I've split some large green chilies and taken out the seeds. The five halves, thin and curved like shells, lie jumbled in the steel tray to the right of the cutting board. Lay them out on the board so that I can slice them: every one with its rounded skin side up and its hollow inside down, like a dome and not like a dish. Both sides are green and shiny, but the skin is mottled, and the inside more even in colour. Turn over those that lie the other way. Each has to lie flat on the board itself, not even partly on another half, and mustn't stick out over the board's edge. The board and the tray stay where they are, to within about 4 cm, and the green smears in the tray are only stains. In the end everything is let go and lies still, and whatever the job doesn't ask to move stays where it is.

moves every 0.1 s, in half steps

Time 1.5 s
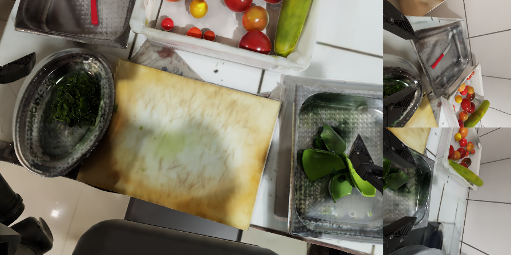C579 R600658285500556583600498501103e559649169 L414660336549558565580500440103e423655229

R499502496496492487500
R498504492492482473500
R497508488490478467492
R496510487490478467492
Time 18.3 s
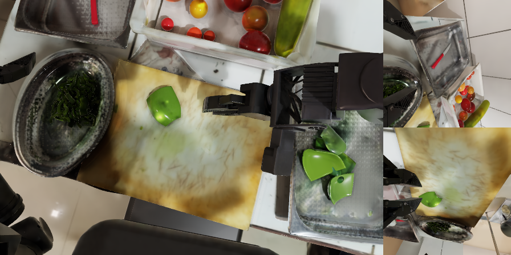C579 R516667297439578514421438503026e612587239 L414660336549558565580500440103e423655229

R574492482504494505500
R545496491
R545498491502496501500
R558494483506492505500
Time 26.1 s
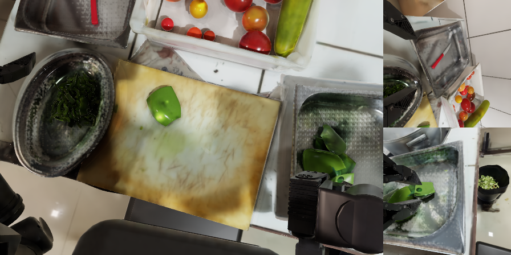C579 R588685257557581515418554517035e620588223 L414660336549558565580500440103e423655229

R511514501
R504506499500500500464
R501502498500500500464e497492509
R499502498500500500475e497492509
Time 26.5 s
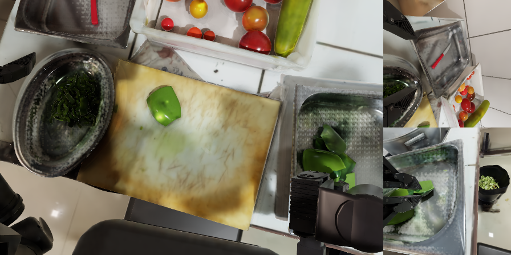C579 R589686256557581515418555517013e619587223 L414660336549558565580500440103e423655229

R498500501500500500488
R498500501500500500488
R498500499500500500488
R498482499
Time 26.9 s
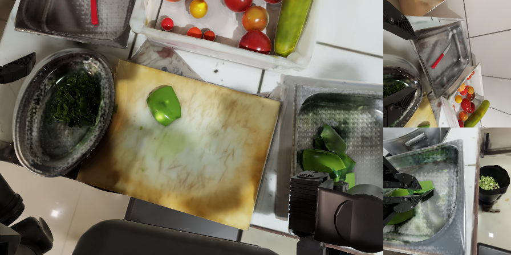C579 R589686256557581514418555517013e619587223 L414660336549558565580500440103e423655229

R498464501
R501444504
R502432506
R500426506e506446484
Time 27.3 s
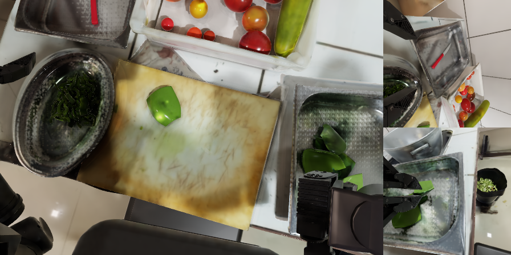C579 R588675255557581513418555517013e621582220 L414660336549558565580500440103e423655229

R500426508e502440487
R503452510
R504482507
hold
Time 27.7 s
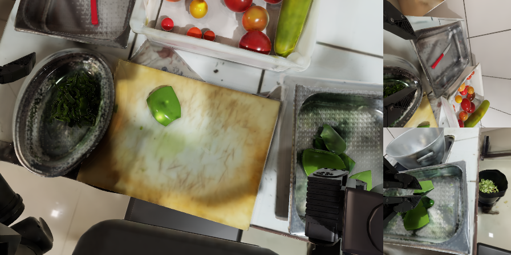C579 R588668257557581515418555517013e621576218 L414660336549558565580500440103e423655229

hold
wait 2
R472492504500498513508
R440486509500496527500
R450484515502496522500
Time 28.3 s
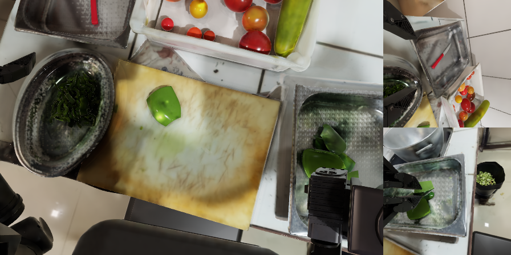C579 R581666257547587515412545515014e621574217 L414660336549558565580500440103e423655229

R452482514502496522500e497472497
R437484512500496529508e497470497
R454482514502496520500
R450484515502496522500
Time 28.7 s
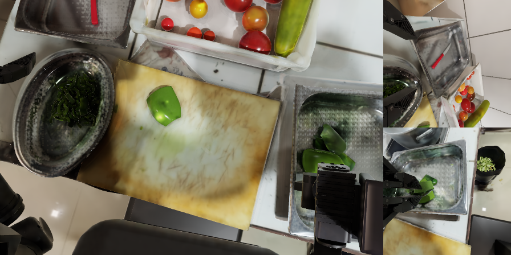C579 R570664258531594515405529513014e621570216 L414660336549558565580500440103e423655229

R435486513500494529500
R451486512501496523500
R452488514501498523500
R438488514500496529500
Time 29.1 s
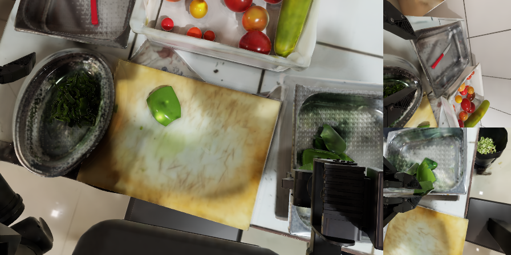C579 R558662260511598515401510509014e621569215 L414660336549558565580500440103e423655229

R454490514502496520500
R453492512502498520500
R434492511498496530500
R452494508499496523500
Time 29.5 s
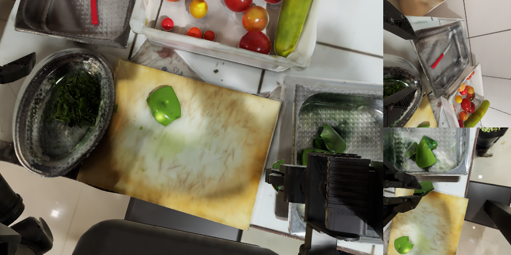C579 R547660262493599515401492506014e621569216 L414660336549558565580500440103e423655229

R453496512500498521500
R436498511500496529500
R452498508500496521500
R452500508498496521500
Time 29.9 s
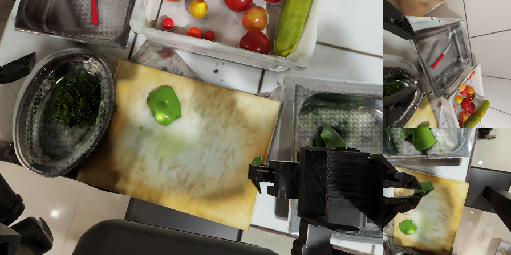C579 R536659263476596515403475504014e621570217 L414660336549558565580500440103e423655229

R434500511498496530500
R452502508500498521500
R452504508500496521500
R434502511498494530500
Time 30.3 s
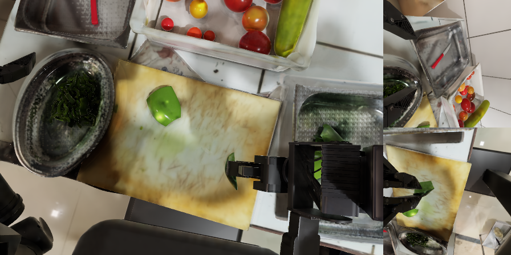C579 R524659265458590513410457501014e620572220 L414660336549558565580500440103e423655229

R454504507498496521500
R454506505498498521500
R436506509498496530500
R452508508500496521500
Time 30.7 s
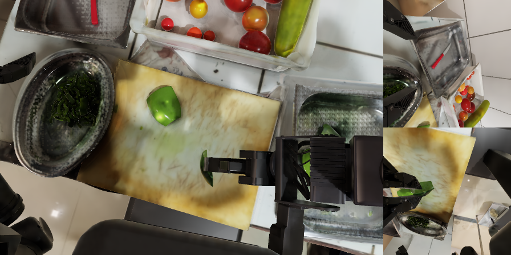C579 R513660267442581511419442499014e619575225 L414660336549558565580500440103e423655229

R452510508500496521500
R434510509498496530500
R450512507498498521500
R451516504498496521500
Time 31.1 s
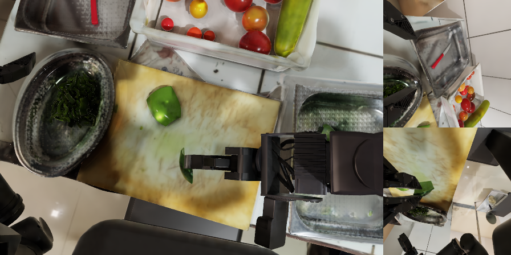C579 R502661268429569509430429497014e616580231 L414660336549558565580500440103e423655229

R436514509498496530500
R452516506498496521500
R451520504498496521500e476528538
R436520511498496528500
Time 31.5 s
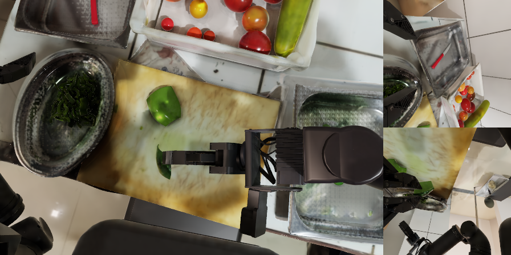C579 R490663270416554507445417495014e612586238 L414660336549558565580500440103e423655229

R451524502497496520500
R449524505499496523500
R438522510499496532500
R456524505498498521500
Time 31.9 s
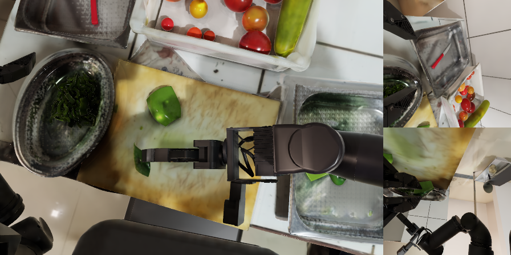C579 R479668271408538504461408494014e605595246 L414660336549558565580500440103e423655229

R467526501498498515500
R466528506499496519500
R478542504498498513500
R492550500498500507500
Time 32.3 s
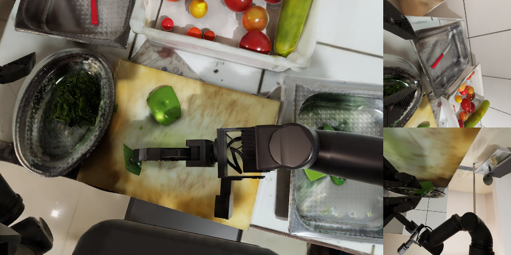C579 R474674272404529502471404494014e600603249 L414660336549558565580500440103e423655229

R498534499
R510526497499500498500
R516520499501500496500
R521520500500500494500
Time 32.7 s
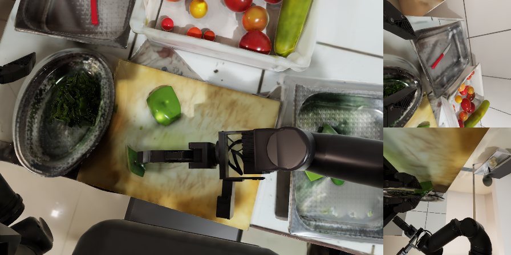C579 R476679272404529502471405495014e599605249 L414660336549558565580500440103e423655229

R513512502
R511516503500500494514
R513518502500500492500
R512516499500500492500
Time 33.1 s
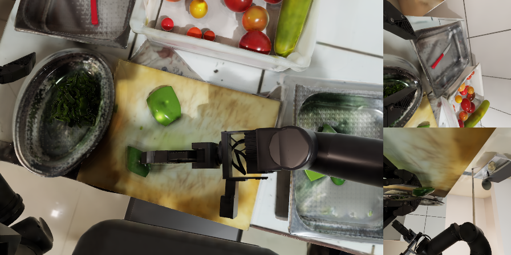C579 R478681272406534501466406495025e599604249 L414660336549558565580500440103e423655229

R507508502500500494495
R504508501500500494500
R504510501500500492500
R504510499500500492504
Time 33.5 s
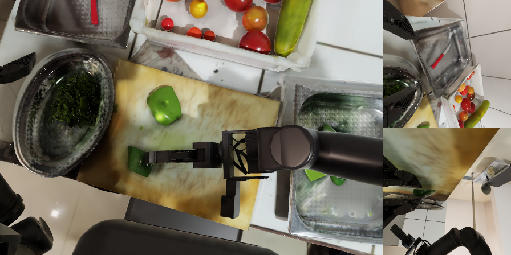C579 R480683272408539502461408495021e600603249 L414660336549558565580500440103e423655229

R502508501500500494500
R500504500
hold
hold
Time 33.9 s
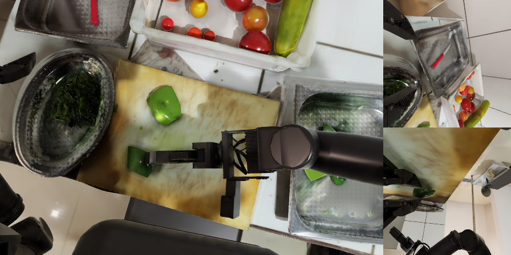C579 R480684272409541502459409495025e600602249 L414660336549558565580500440103e423655229

hold
hold
R515500500500500492500
R529500500499500484500
R542490502500500479500
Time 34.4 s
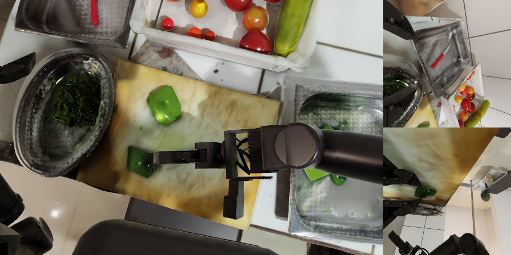C579 R484685272412548501452413495025e602599249 L414660336549558565580500440103e423655229

R547482503500500479500
R543458504501500475500
R534440502501500468500
R520424504502498466500
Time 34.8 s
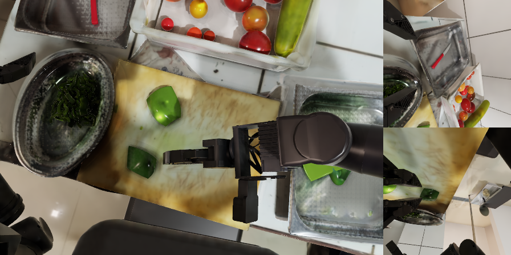C579 R492677271425566501434425497025e606587247 L414660336549558565580500440103e423655229

R512420507504498465500
R533450511501496477517
R556482513496496487517
R577504519494500487512
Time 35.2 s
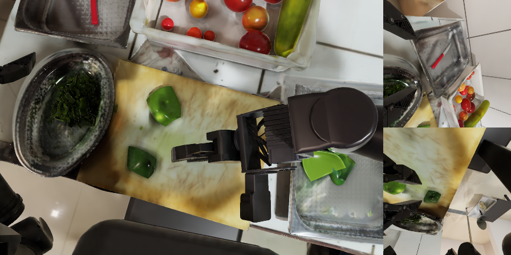C579 R500669272437577497423436496039e606577246 L414660336549558565580500440103e423655229

R551504516498500492500
R550504514496500493519
R564504510493500490518
R575504520492500488514
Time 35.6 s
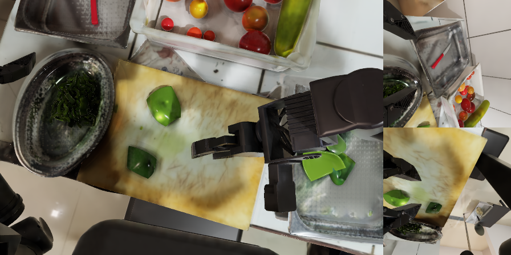C579 R512670273442581493419442498055e608574244 L414660336549558565580500440103e423655229

R550504514495500491505
R550504514496500493519
R563504508493498490518
R574506518494500487514
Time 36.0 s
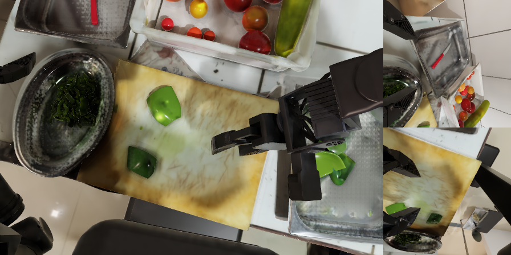C579 R524671275448584488415447500073e608571244 L414660336549558565580500440103e423655229

R550502512496500493505
R550504512496500493519
R564506510493500490518
R574506516492500488514
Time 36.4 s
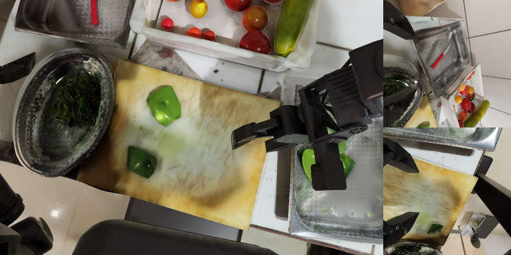C579 R534672277452587484412452501088e608570244 L414660336549558565580500440103e423655229

R550504512495500491506
R548504513495498491500
R563504508493498490500
R575506515494500487500
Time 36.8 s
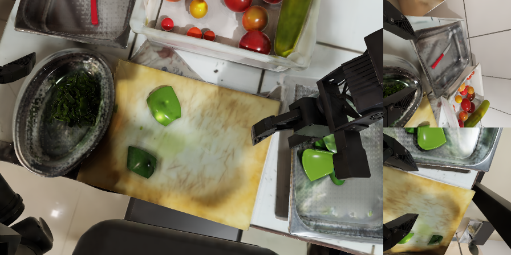C579 R548673279460589479409460503094e606569246 L414660336549558565580500440103e423655229

R549504510496500493500
R547504511496498493500
R563506508493498490500
R572506512492500488500
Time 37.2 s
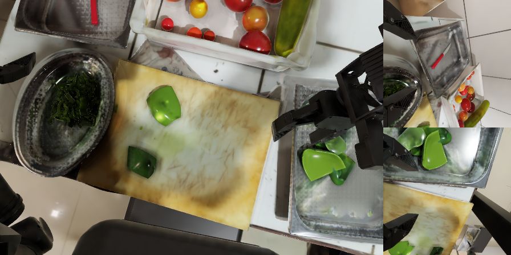C579 R560673280466591475406466503094e604569248 L414660336549558565580500440103e423655229

R548506509495500491500
R547506509495500491500
R562506506491498490500
R568506511493498490500e471506529
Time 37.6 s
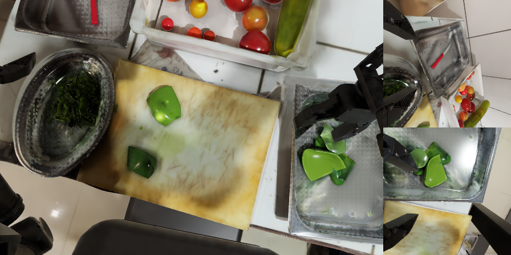C579 R572674282473591470404473503094e601571252 L414660336549558565580500440103e423655229

R543504510496500493500e475498522
R540502507496500493500
R542502506496500493500
R533504505496500495500
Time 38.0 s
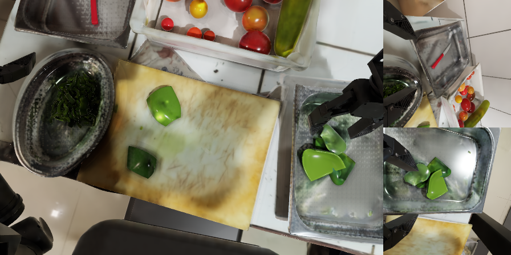C579 R580675283478592467403478504094e597571255 L414660336549558565580500440103e423655229

R523504506497498497500e477496519
R518504505497500497500e474490518
R524500503496498495500
R521500502
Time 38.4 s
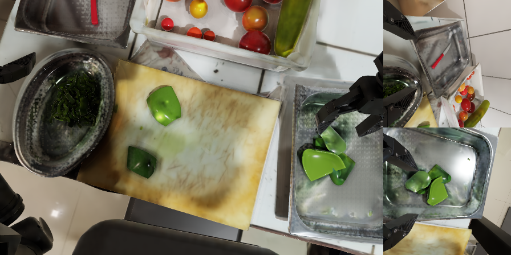C579 R585675284480591465402480503094e593571258 L414660336549558565580500440103e423655229

R509502502499500498500
R509502502e481486512
R511500503498500499500e475484514
R523498499496498495500
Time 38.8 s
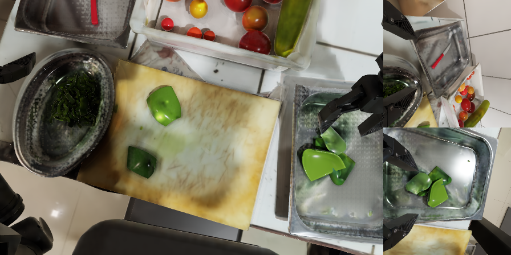C579 R586675285481591464402481503094e590570260 L414660336549558565580500440103e423655229

R513500500
hold
hold
hold
R504500501505512494500
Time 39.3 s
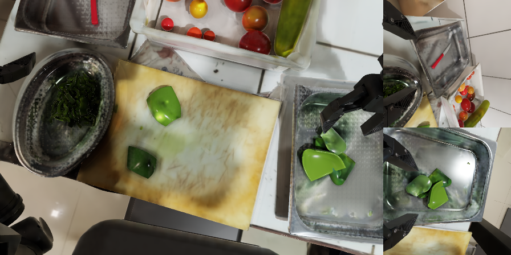C579 R587676285481592464402482505094e590569260 L414660336549558565580500440103e423655229

R509500503510524491500
R521496506513530488494
R523496506513528488494e519448472
R521494502511528488493e514448471
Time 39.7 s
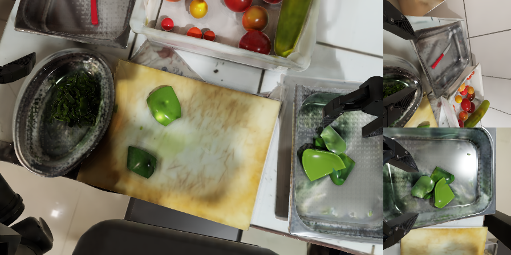C579 R589676286482596477404487523089e595562254 L414660336549558565580500440103e423655229

R523494501511528486495
R520494503511528488500
R515494502511528488500
R515494502511528488500
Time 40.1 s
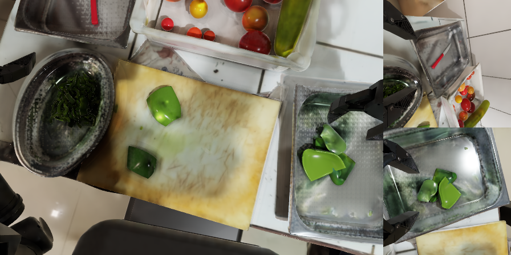C579 R592676288486598487409493540086e598554249 L414660336549558565580500440103e423655229

R515494502512526490500
R504516493507514494500
R491536484
R485548477e516524497
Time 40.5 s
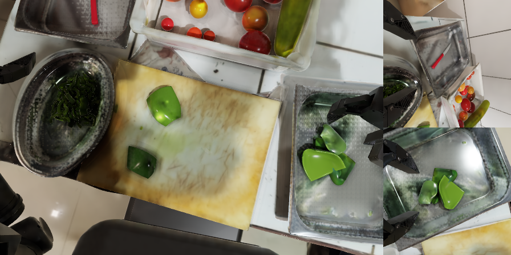C579 R593680287491599493413495550086e600552245 L414660336549558565580500440103e423655229

R485552477e518528497
R487546483
R488540489
R492536494
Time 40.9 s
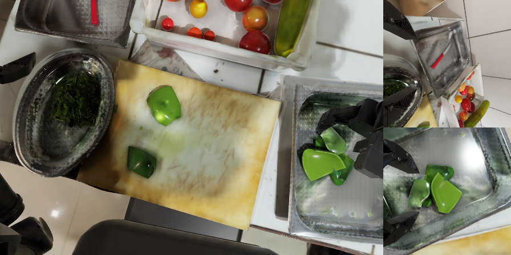C579 R591689284490599493413495550086e602557246 L414660336549558565580500440103e423655229

R492536494
R495526497
R496514499
R497504503502500499460
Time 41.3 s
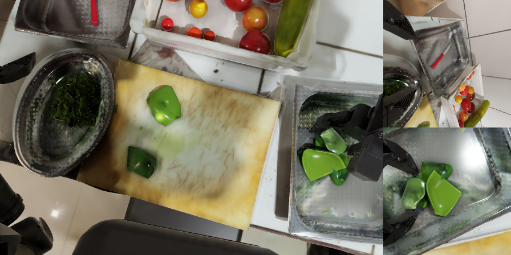C579 R590693283490599493414495550083e602559247 L414660336549558565580500440103e423655229

R499500502502500499460
R498498501501500502460
R499504496499500502460
R499504496500500500460
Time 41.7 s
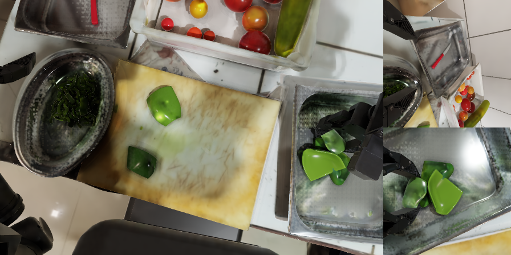C579 R590693284490599494413494550066e602559247 L414660336549558565580500440103e423655229

R499502496500500500460
R499484496
R499466496
R501444502
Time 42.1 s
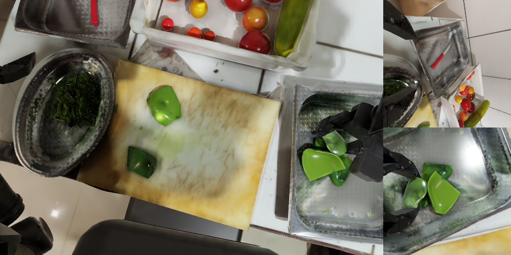C579 R590689282490599493413495550066e602556245 L414660336549558565580500440103e423655229

R502430506
R502424506
R500422506
R500452506e507478475
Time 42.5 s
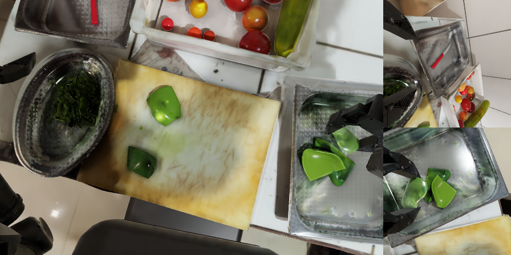C579 R590675283490599493413495550066e602548240 L414660336549558565580500440103e423655229

R502482506e508496485
hold
hold
hold
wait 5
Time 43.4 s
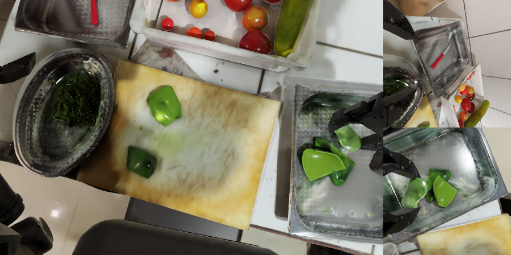C579 R590674283490599493414494550066e603547239 L414660336549558565580500440103e423655229

R473494506503500495506
R443488513505500490500
R425482516507498489500
R452488508505498494500
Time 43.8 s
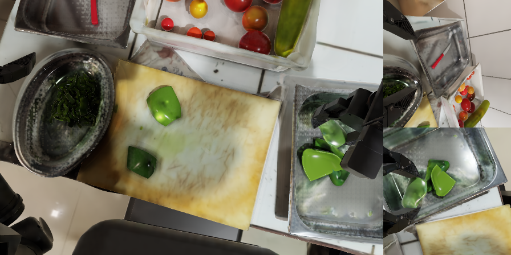C579 R580672285495600497413497550066e599543240 L414660336549558565580500440103e423655229

R454494507505498494500e487488504
R443498513507502489500
R422494513507498489500
R450496507504498493500
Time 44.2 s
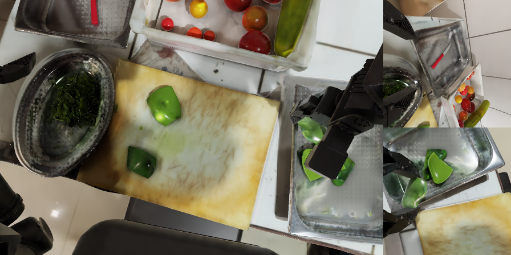C579 R569671288502600502413501550066e594540243 L414660336549558565580500440103e423655229

R452502508505498494500
R441508513508500491500
R426510510507498489500
R451508502502498493500e482510524
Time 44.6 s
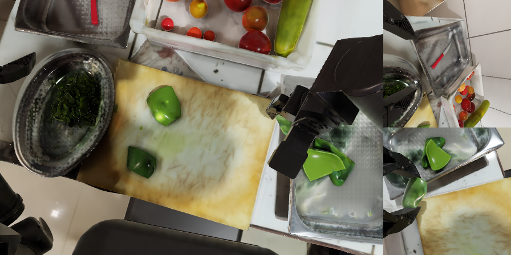C579 R558672291508599507414504550066e587539248 L414660336549558565580500440103e423655229

R453516504502498493500e487522527
R443528511506500492500
R428534505504498493500
R454522499
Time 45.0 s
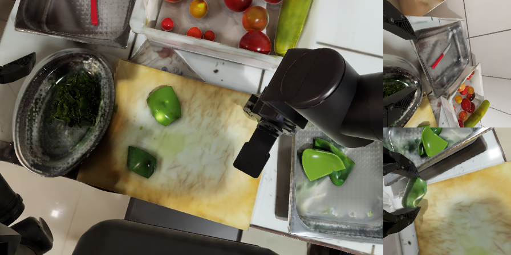C579 R547676293513599510414506550066e581544255 L414660336549558565580500440103e423655229

R465528500503498495500e496544528
R470536505504500493500e499556532
R459542495501500498500
R472530498
